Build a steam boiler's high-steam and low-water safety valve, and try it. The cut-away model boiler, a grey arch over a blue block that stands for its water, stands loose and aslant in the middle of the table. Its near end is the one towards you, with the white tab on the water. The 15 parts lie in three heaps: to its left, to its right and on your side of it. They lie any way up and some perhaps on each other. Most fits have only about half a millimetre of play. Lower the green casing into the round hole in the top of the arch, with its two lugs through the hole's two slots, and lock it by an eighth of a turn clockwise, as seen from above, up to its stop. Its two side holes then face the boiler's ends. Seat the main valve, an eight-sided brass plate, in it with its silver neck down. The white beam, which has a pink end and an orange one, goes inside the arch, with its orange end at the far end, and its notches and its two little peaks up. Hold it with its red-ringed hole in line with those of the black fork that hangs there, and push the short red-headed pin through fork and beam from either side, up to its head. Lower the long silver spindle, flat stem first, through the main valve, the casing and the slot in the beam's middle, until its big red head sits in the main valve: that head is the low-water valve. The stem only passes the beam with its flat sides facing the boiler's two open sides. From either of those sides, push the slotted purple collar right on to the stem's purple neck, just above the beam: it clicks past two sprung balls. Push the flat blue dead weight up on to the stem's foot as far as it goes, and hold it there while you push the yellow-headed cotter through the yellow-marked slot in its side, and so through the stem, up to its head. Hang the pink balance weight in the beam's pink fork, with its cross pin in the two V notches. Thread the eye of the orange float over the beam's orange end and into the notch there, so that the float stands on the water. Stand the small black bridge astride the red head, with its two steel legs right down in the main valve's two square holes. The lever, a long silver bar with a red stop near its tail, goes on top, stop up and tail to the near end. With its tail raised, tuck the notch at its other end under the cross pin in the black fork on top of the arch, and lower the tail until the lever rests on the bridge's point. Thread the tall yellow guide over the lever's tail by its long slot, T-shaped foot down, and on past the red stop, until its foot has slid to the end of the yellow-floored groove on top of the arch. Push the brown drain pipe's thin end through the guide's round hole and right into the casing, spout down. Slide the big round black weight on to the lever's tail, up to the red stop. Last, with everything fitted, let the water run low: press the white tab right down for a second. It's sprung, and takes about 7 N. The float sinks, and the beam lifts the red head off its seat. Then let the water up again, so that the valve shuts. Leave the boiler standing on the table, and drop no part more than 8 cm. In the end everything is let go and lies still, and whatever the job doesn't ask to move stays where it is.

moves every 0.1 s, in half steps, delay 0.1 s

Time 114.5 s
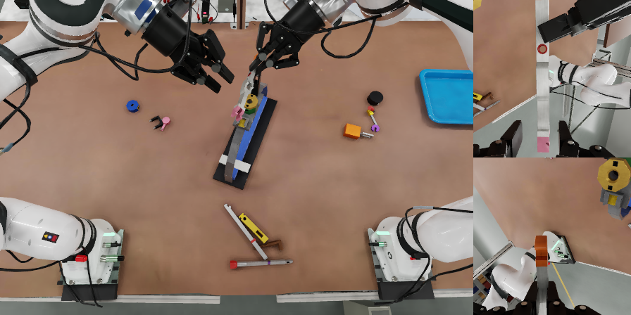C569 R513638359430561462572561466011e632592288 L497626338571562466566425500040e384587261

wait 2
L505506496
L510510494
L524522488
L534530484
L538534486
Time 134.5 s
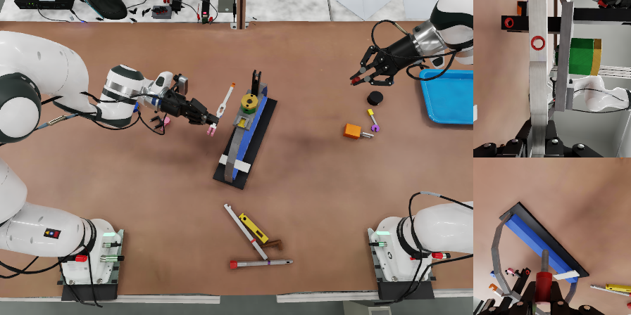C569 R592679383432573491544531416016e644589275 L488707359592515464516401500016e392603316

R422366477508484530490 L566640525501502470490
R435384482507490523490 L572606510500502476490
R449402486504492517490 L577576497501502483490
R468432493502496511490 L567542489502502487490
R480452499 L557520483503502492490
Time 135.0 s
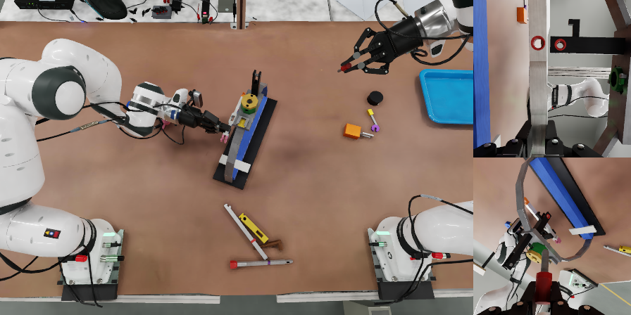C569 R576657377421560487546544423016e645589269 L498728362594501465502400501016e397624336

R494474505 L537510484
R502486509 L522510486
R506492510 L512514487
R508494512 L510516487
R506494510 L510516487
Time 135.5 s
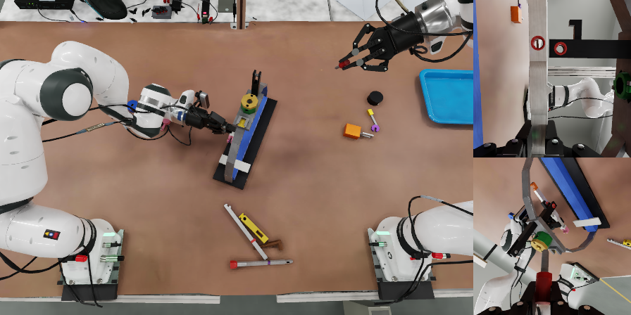C569 R574653376419558486546546424016e645589268 L503728362593499464499400501016e399627337

R505496509 L508516488
R504500505 L506516489
R503502503 L503514495
R501506502 L499508498
R501506502 L497504503
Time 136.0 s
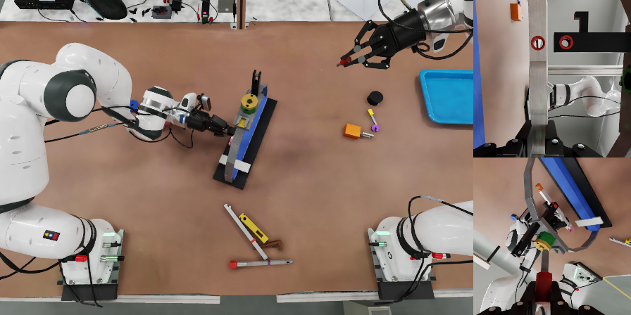C569 R574651377419557487544545422016e645589268 L504730360593499464498400500016e400628337

R501506502 L498500504
R501506502 L498498504
R501506502
R501506502
R501506502
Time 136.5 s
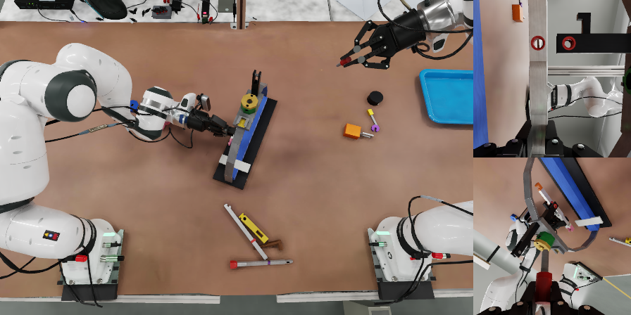C569 R574652377419557487544545422016e645589268 L504730360593499464499400500016e400628337

R504504502
hold
hold
hold
hold
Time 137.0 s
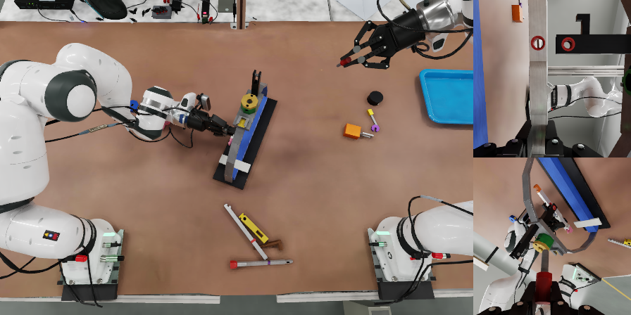C569 R575652377420558487545544422016e645589269 L504730360593499464499400499016e400628337

hold
L507498496
L513498494
L519498491
L525498492
L528496492
L528496492
L528496492
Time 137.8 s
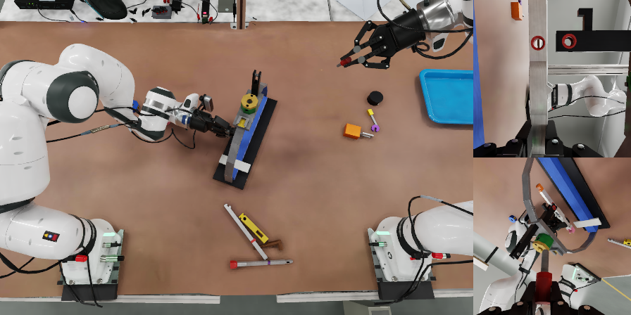C569 R575652377420558487545544422016e645589269 L507730359593499463499400499016e402628337

L526498493
L519492497
L513488500
L508488503
L505490503
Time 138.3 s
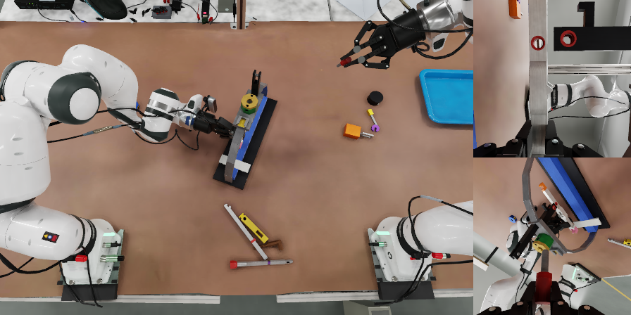C569 R575652377420558487545544422016e645589269 L510729358593499463499400499016e403628336

L504492502
L504492502
L504492502
L503492500
L500494500
L497496500
hold
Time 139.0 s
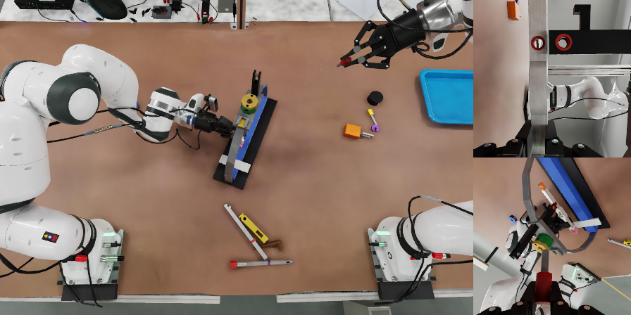C569 R575652377420558487545544422016e645589269 L511728358593499464499400499016e403628336

L496500498
L496500498
L496500498
L496500498
hold
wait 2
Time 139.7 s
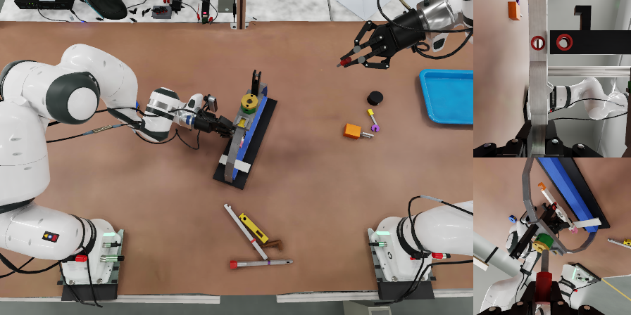C569 R575652377420558487545544422016e645589269 L510728358593499464499400500016e403627336

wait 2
L500492500
L500488500
L500488500
L500492500
L500496500
hold
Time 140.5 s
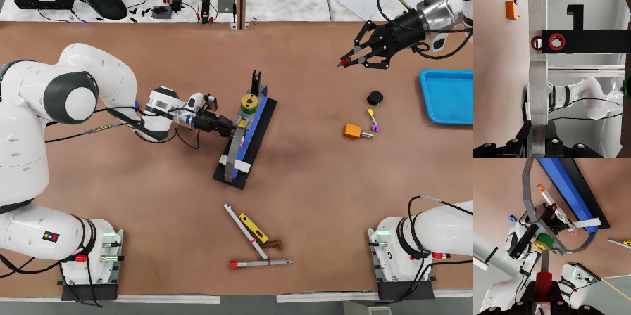C569 R575652377420558487545544422016e645589269 L511727358593499464499400499016e402626336

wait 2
L500496500
L500490500
L500486500
L500484500
L500484500
L500484500
L500484500
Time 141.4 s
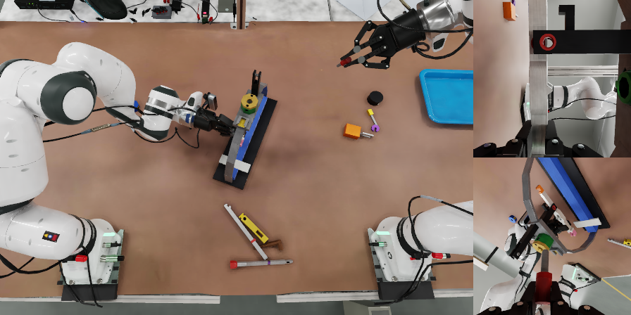C569 R575652377420558487545544422016e645589269 L511725358593499464499400499016e402625335

L500484500
L499488498
L499492498
hold
hold
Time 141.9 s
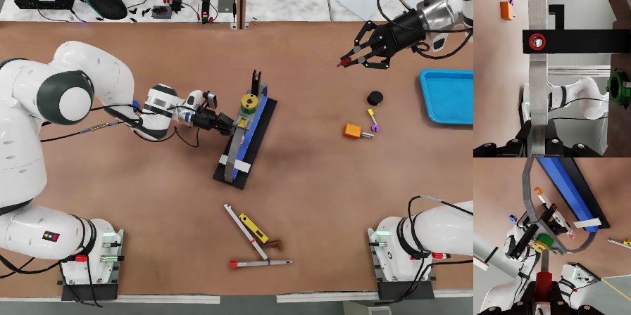C569 R575652377420558487545544422016e645589269 L511723358593499464499400499016e402624334

hold
hold
hold
L501498502
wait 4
R487500498500500494490
R475500495501498489490
R452500491503496476490
R431500491504496465490
R410496493507494449490
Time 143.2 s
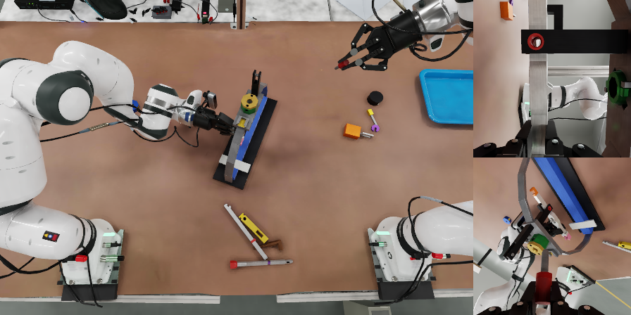C569 R572653375424563485550542424016e645589268 L511722358593499464499400500016e402623334

R398494495509494440490
R401506501513490436490
R404520509516488436490
R418542518519484439490
R427558526520482441490
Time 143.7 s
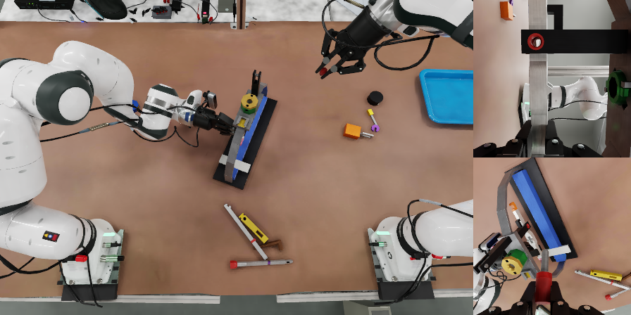C569 R558655369456589487570525433016e640589269 L511722358593499464499400500016e402623334

R435568529523476444490
R441570530525474444490
R446568526528468447490
R447568522531466450490
R450568519535460454490
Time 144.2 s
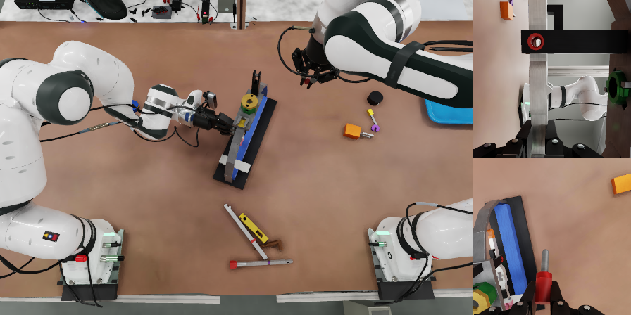C569 R551667370497600501587503450016e633590278 L511722358593499464499400500016e402623334

R455568518536456456490
R459570514537448460490
R464574510537444463490
R468578506536438469490
R473580502535434470490
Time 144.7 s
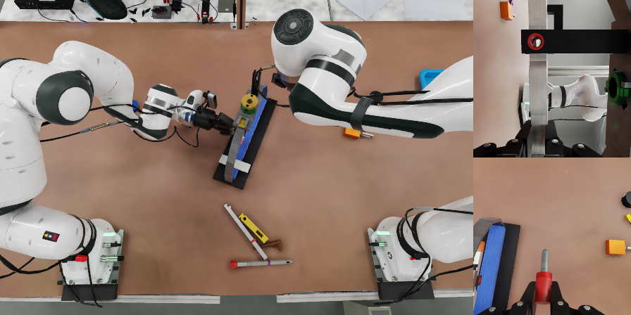C569 R547679372522593530596483480016e628591283 L511722358593499464499400500016e402623334

R476582500532426473490
R479580497530420474490
R482580494526416478490
R487576490524414479490
R490574488518412482490
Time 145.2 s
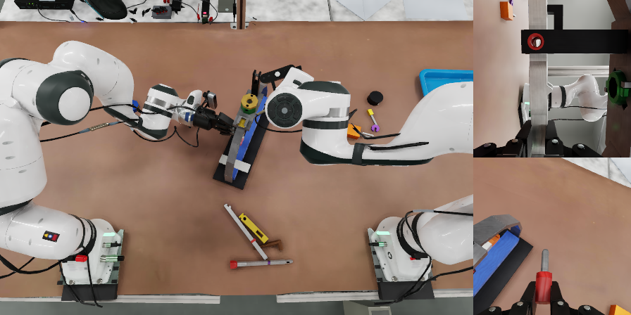C569 R542695373516579559592466521016e627591282 L511722358593499464499400500016e402623334

R494574490514412483490
R495578491510412484490
R492584494505412485490
R486592493500418484490
R478602493494424487490
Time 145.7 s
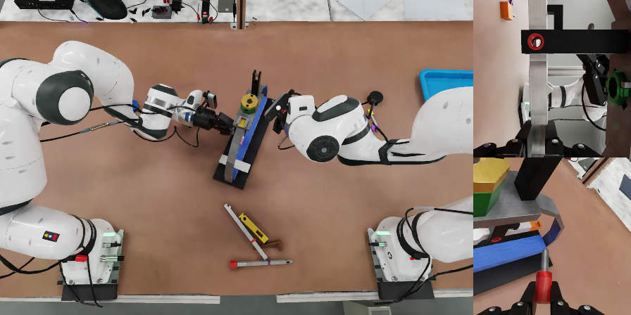C569 R541709372486571569560450563016e629591283 L511722358593499464499400500016e402623334

R457594500489440491490
R440580507488456495490
R430550513490474501490
R428530515490486504490
R445516510493492504490
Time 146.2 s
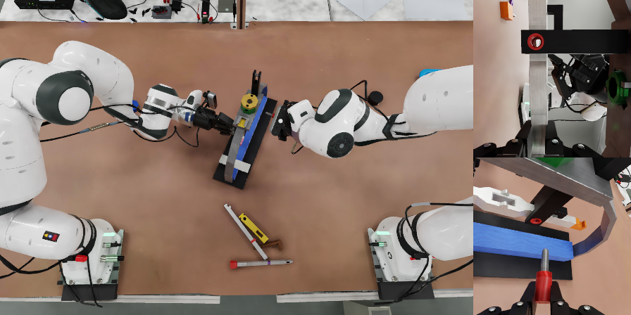C569 R539722372471574561532447579016e626594295 L511722358593499464499400500016e402623334

R459510504494494505490
R469506498494496505490
R472506495494498505490
R475506495495498504490
R475506495495498504490
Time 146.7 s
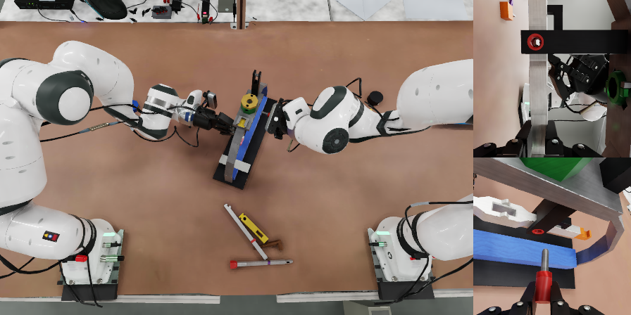C569 R536723374470574560531448580016e625596298 L511722358593499464499400500016e402623334

R478508496495498504490
R482508497
R490508501
R496504501
hold
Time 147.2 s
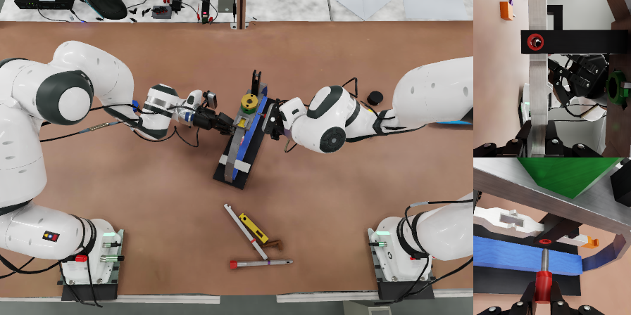C569 R532724373468575558530450581016e624597300 L511722358593499464499400500016e402623334

R506498500
R506496500
R506496500
R504496499
R504496499
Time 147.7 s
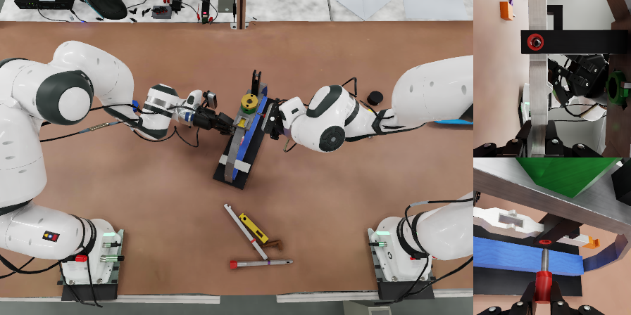C569 R532724373468575558531451581016e624597301 L511722358593499464499400500016e402623334

R503496497
R503496497
R504496499
R504496499
R504496499
R504496499
R504496499
R504496499
R504496499
R504498499
R504498499
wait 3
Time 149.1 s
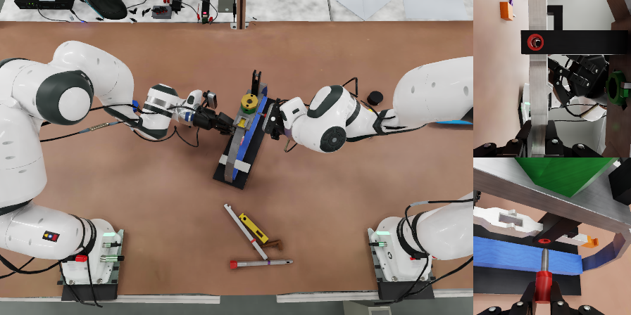C569 R533723373468575558531450581016e624597300 L511722358593499464499400500016e402623334

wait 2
R496502501
R493502504499498498490
R488502505
R485502505
R485502505
R485502505
R485502505
R485502505
R485504505
R489506502
R490508501
R493512498
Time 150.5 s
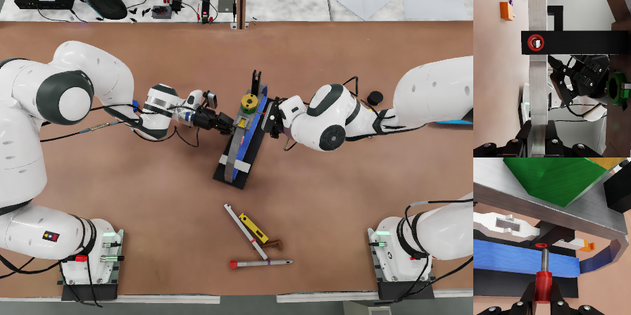C569 R532722374468575558530450581016e624597300 L511722358593499464499400500016e402623334

R494512500
R496510498
R497504500
hold
R501496502
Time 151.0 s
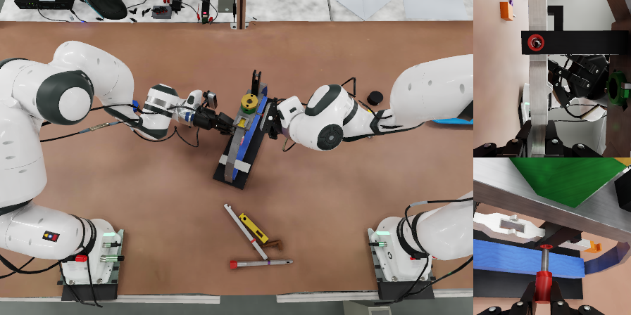C569 R531724374468576557530451582016e624598302 L511722358593499464499400500016e402623334

R504496502
R504496502
R504496502
R504496502
R504496502
R504496502
R503496500
R503496500
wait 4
R502496499502498499490
R503496500
R504498499
R503500497
R503500497
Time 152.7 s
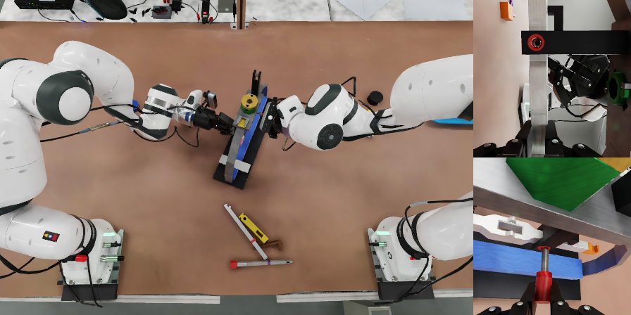C569 R531723374468575557529450582016e624597302 L511722358593499464499400500016e402623334

R503502497
R503502497
R503502497
R503502497
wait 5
R496500501
R490500504
R490500504
R490500504
R490500504
R490500504
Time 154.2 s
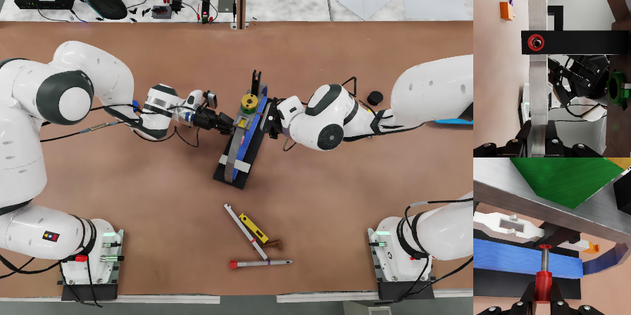C569 R531723374468575557528450582016e624597301 L511722358593499464499400500016e402623334

R491500505
R491500505
R494502505
R495504504
R497506503
